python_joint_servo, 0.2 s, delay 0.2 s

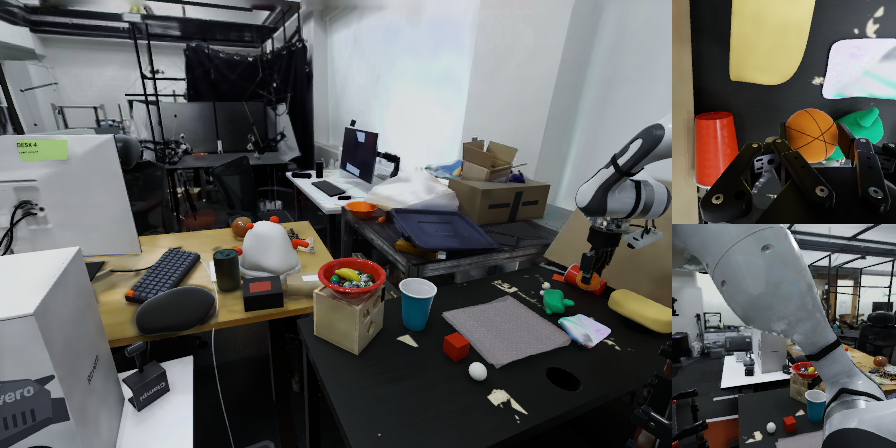R joints -54 57 0 -89 0 146 -44, 403 -544 108, 0 1 -100, 19 98 1, 57. Camera 239 595 597, 72 -60 -35, -64 -77 0
arm.servo_j([-0.940, 1.001, 0.002, -1.552, -0.004, 2.555, -0.770])
arm.gripper.move(0.057)

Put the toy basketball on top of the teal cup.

arm.servo_j([-0.834, 0.884, -0.005, -1.728, -0.013, 2.624, -0.667])
arm.gripper.move(0.017)
